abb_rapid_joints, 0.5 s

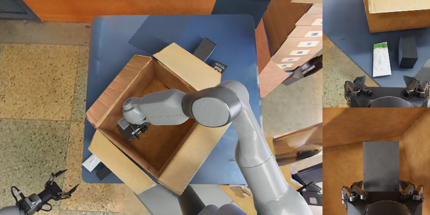R joints 44 75 -119 78 73 -23 -34, 524 -88 73, 1 11 -99, 100 -1 1, 89. L joints -23 -41 91 -52 -53 -20 64, 535 302 104, 1 -65 -76, -100 -1 0, 89. Camera 357 -101 1138, 13 -12 -98, -68 -74 0
T_ROB_R: MoveAbsJ [43.8,75.2,-118.6,78.4,73.2,-23.4,-33.8], vmax, fine, tool0;
T_ROB_R: g_MoveTo 88.9;
T_ROB_L: MoveAbsJ [-23.5,-41.3,91.1,-51.8,-52.9,-20.1,64.3], vmax, fine, tool0;
T_ROB_L: g_MoveTo 88.8;

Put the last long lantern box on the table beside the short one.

T_ROB_R: MoveAbsJ [43.4,74.9,-118.1,78.4,72.9,-23.7,-33.9], vmax, fine, tool0;
T_ROB_R: g_MoveTo 48.7;
T_ROB_L: MoveAbsJ [-23.6,-41.2,91.1,-51.9,-52.8,-20.1,64.4], vmax, fine, tool0;
T_ROB_L: g_MoveTo 89.4;
